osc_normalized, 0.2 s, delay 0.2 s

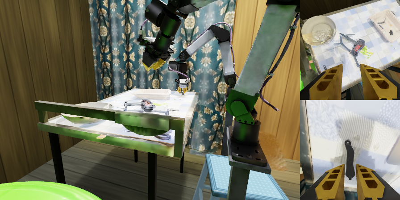R 313 -294 21, 1 2 -100, 93 37 2, 20. L 327 209 207, 52 -24 -82, -31 -95 8, 34. Camera 77 784 227, 40 -89 -24, -91 -41 0

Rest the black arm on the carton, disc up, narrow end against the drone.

[0.036, 0.096, 0.120, 0.195, -0.217, -0.153, 1.00, 0.076, -0.165, -0.027, -0.197, -0.159, -0.173, 0.28]
